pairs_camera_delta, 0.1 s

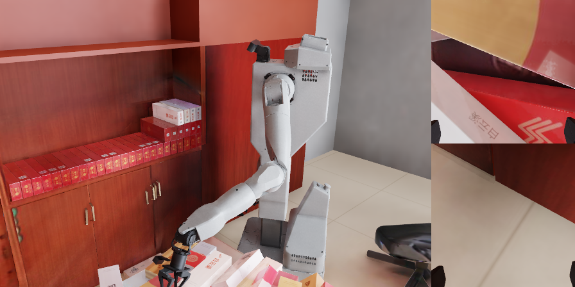R 142 483 2685, -72 56 40, 25 -33 91, 89. L -172 559 1441, -26 96 -9, 46 21 86, 88. Base. Camera 1138, 0 -94 -34

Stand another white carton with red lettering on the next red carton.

R: position x=+0 y=+0 z=+0 grip=-1 | L: position x=-1 y=+7 z=+1 rotation rx=+0.1 ry=-0.1 rz=+0.0 grip=+1 | base forward=+0 left=+0 turn_left=+0.0
